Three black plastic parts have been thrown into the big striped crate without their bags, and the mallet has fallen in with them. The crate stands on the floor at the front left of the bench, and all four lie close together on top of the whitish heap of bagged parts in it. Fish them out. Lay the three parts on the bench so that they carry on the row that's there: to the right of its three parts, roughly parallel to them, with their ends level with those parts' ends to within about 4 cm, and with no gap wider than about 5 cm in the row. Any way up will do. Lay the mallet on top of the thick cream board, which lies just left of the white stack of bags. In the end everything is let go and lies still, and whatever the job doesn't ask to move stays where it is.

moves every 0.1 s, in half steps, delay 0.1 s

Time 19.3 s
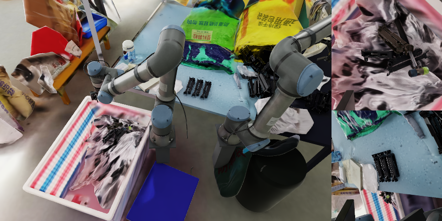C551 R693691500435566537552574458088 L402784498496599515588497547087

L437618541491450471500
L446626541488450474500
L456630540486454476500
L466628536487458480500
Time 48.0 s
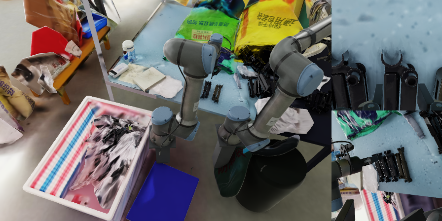C551 R693691500435566537552574458088 L573782551500600500597500476035

L358480551503462497500
L333478551503456497500
L313478543505450497500
L295478532507444498500
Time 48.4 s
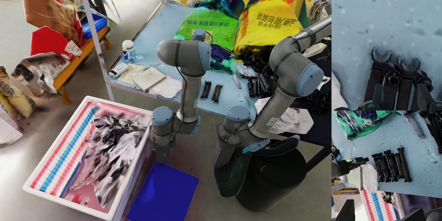C551 R693691500435566537552574458088 L545778560502600502600498502035

L280478518507440496500
L272476500507438498500
L268478478507436498500
L270480455509434498500
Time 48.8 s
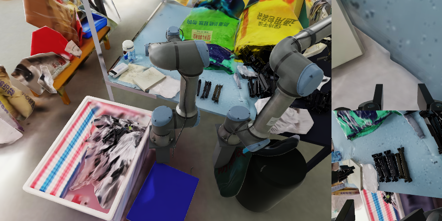C551 R693691500435566537552574458088 L509775562502600507594496535035

L273484434509432498500
L284486416508430500500
L299488399508432500500
L317490385508432502500
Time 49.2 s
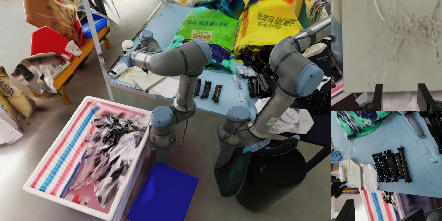C551 R693691500435566537552574458088 L465772547497599512567493574035

L334494375508434502500
L354496370508436502500
L374498365508438502500
L394498368507442504500
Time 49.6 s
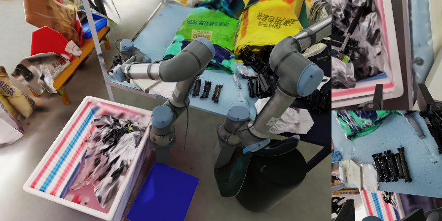C551 R693691500435566537552574458088 L437771524490598515533489594035

L414502374505446503500
L431504385505452503500
L447504397503458503500
L459504413503464503500
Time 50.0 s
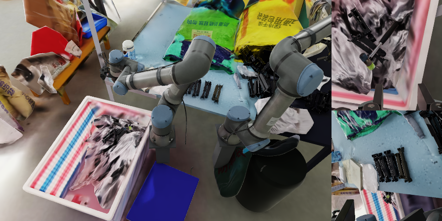C551 R693691500435566537552574458088 L423771503484598513502487599035

L470504428501470502500
L479504445501478502500
L488502468501488502500
L495500486
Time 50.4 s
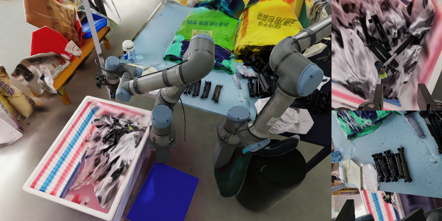C551 R693691500435566537552574458088 L419772492480597512488486598035

hold
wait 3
L498502501501498498500
L487508501501498496500
L470516502500498492500
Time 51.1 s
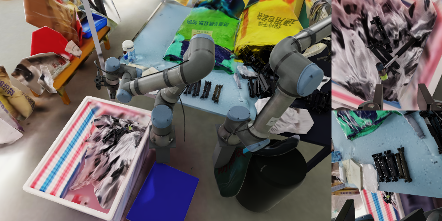C551 R693691500435566537552574458088 L419772491480597512487485598035

L453526504501496488500
L438538506503494482500
L428552506505494481500
L418570505504494476500
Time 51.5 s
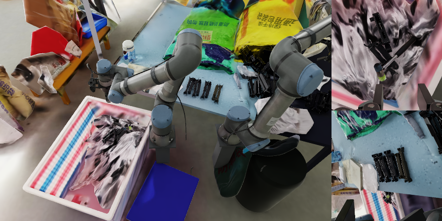C551 R693691500435566537552574458088 L409778492490599513482485597035

L414588504505492474500
L410608503505490472500
L411628499505490472500
L416646496506490470500
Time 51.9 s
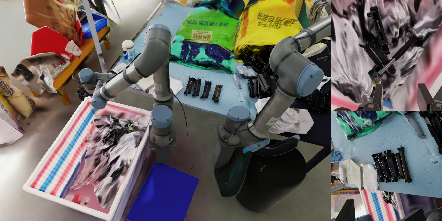C551 R693691500435566537552574458088 L393796493506599516475486596035

L427662495506488470500
L439676494506488469500
L456686495506488470500
L471688492508488471500
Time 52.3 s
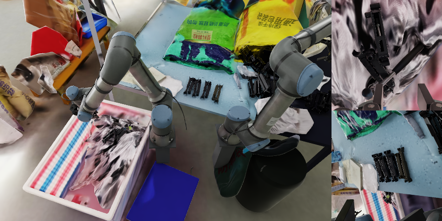C551 R693691500435566537552574458088 L381827492523595521466488593035

L487684493507488475500
L498676491507488475500
L510664492504490478500
L518644494503492480500
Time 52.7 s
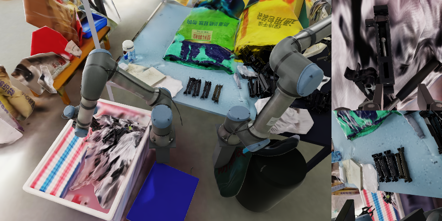C551 R693691500435566537552574458088 L380859491536589526458490590035

L522620495504494485500
L519590497503494488500
L513556497502496492500
L506524500
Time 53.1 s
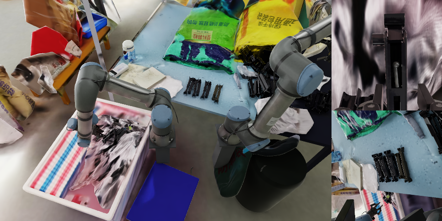C551 R693691500435566537552574458088 L384876491542586529454493588035

L500506500
hold
hold
hold
L505512503500500500524
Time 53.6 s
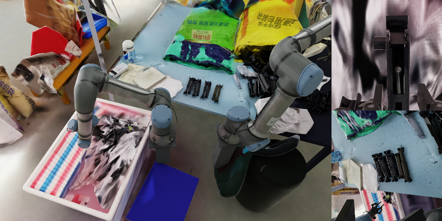C551 R693691500435566537552574458088 L384877491543586529454493588035

L511522507500500500524
L514532508500498500523
L514530510500498500510
L514530510
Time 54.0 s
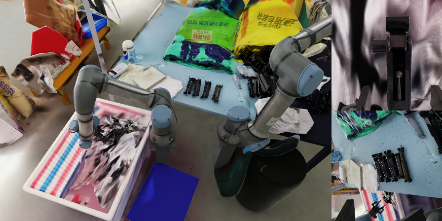C551 R693691500435566537552574458088 L386881492542586530453493588059

L511520507
L511520507
L511522507
L516530510
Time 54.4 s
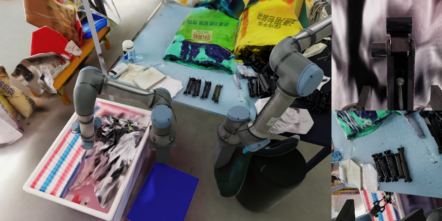C551 R693691500435566537552574458088 L387885493542586530453493588059

L516530510
L512524509
L509518506
L505512505
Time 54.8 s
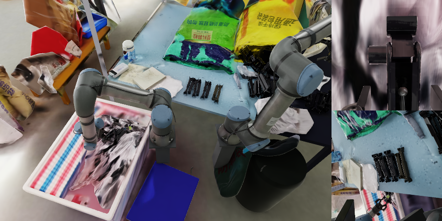C551 R693691500435566537552574458088 L390889494542586530453493588059

L503508503500500500460
L501504502500500500460
L500502500500500500460
L500502500500500500460
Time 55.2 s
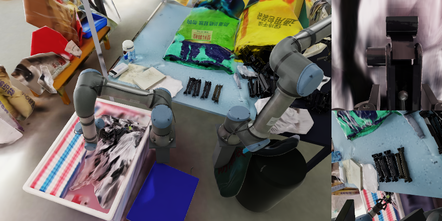C551 R693691500435566537552574458088 L390891495542586530453493588029

L500500500500500500471
L502500501500500500471
L502500501500500500471
hold
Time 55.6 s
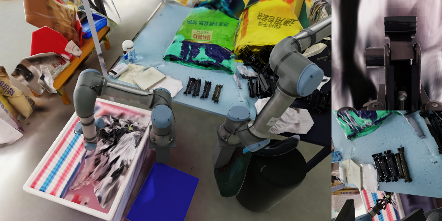C551 R693691500435566537552574458088 L390891495542586530453493588029

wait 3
L491492504
L481486507
L474480512
L473482509
L480476505
L486470498
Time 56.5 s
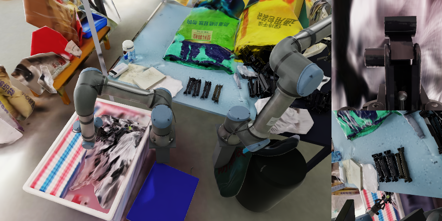C551 R693691500435566537552574458088 L387888497543585530453493588029

L489464495
L489464495
L487464493
L489468493
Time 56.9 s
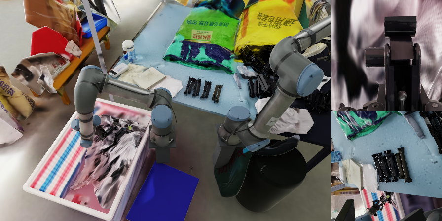C551 R693691500435566537552574458088 L385882496543585530453493588029

L493480494
L496492499
L496498499
L496498499
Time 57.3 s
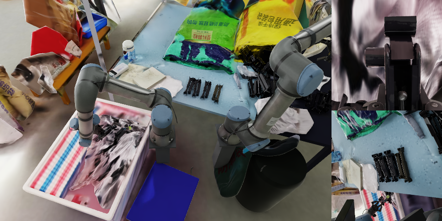C551 R693691500435566537552574458088 L385879496543585530453493588029

L496498499
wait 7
L498492499
L494470498
L488440499497502503490
L484406500497502505490
L484378500494504509490
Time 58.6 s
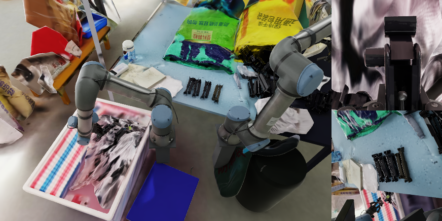C551 R693691500435566537552574458088 L382870495541587528454493588029

L487352501494504509490
L496334501493504511490
L506320500493504513490
L523312500493504513490
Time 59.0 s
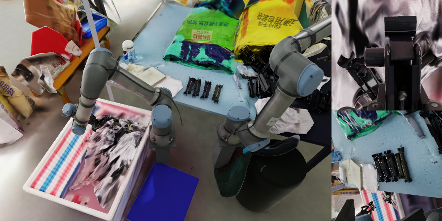C551 R693691500435566537552574458088 L381846495537590524456494590029

L538310498492504514490
L554316498492504514490
L568324495492504514490
L580338494492504514490
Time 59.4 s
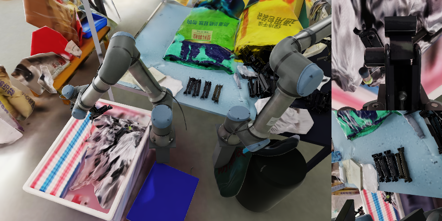C551 R693691500435566537552574458088 L389808495528594518459495591029

L587352492492502514490
L593372492492502514490
L591392491493502513490
L589412491493502511490
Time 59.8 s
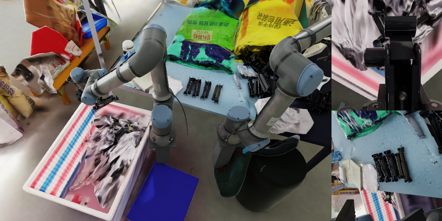C551 R693691500435566537552574458088 L405783493520597513461495592029

L579430490496502509490
L567448491496502507490
L550466492497502505490
L532482496
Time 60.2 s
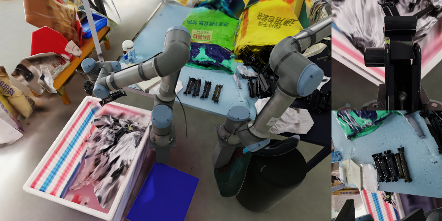C551 R693691500435566537552574458088 L417773492516598511462496593029

L515494498
L506500500
hold
hold
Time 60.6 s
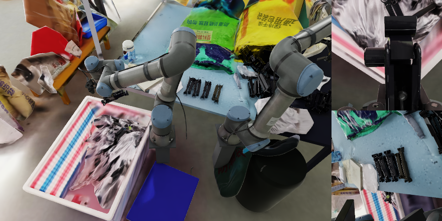C551 R693691500435566537552574458088 L420772491515598510463497593029

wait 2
L501502504
L504500516500506500490
L510500532499512502490
L516498548499520502490
L522500564499526502490
L531500579499532502490
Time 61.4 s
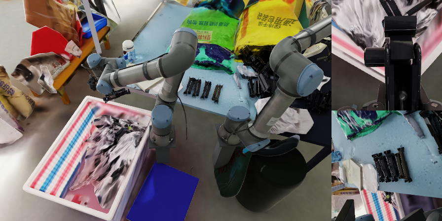C551 R693691500435566537552574458088 L423772499515599508472497596029

L544500592499536504490
L558500602499542504490
L570500612499546504490
L584502620501552502490
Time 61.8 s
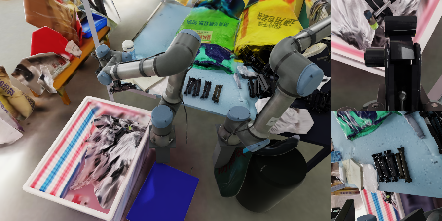C551 R693691500435566537552574458088 L432772516515599503497497600029

L602502624501554504490
L622504625501558504490
L641504622501560504490
L659506617501562504490
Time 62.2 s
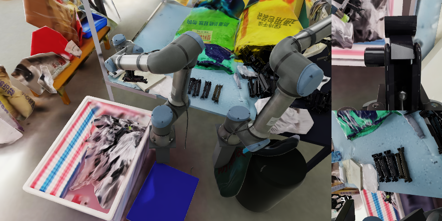C551 R693691500435566537552574458088 L453772538513599499532497595029

L676508607501562504490
L694508595501564504490
L708510580501566504490
L721510563503566505490
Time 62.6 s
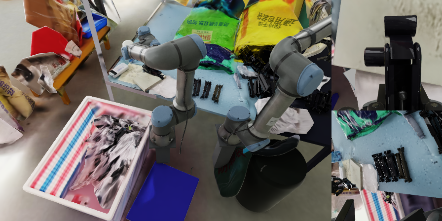C551 R693691500435566537552574458088 L487774556509599495567498574029

L731512543503566505490
L734512521503564503490
L736514500503564503490
L733514479504562501490
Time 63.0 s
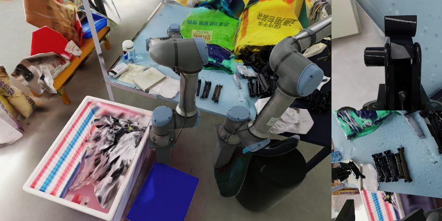C551 R693691500435566537552574458088 L524776561505600494589499546029

L728514459503560503490
L718514442504556501490
L703516430504552501490
L687514419504550501490
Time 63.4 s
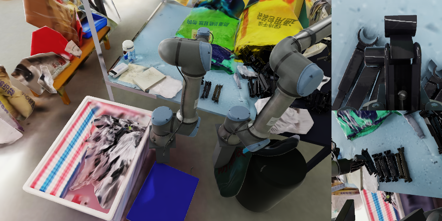C551 R693691500435566537552574458088 L569779552501600495600499507029

L668514414504546501490
L648512411504542501490
L626512415502536501490
L605510422502530501490
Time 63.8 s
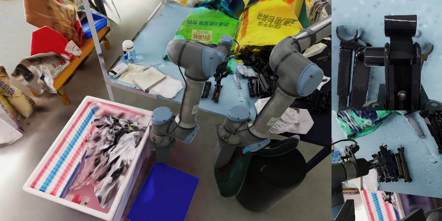C551 R693691500435566537552574458088 L597781536500600497598500480029

L581508435502524501490
L561506450502518501490
L537504470502512501490
L515502490
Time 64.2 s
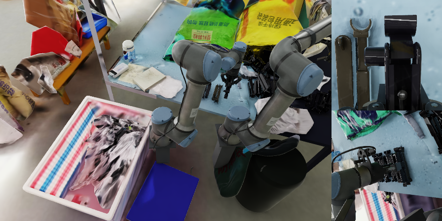C551 R693691500435566537552574458088 L608782526499600498595500469029

hold
hold
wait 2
L500512500
L499524502502500499490
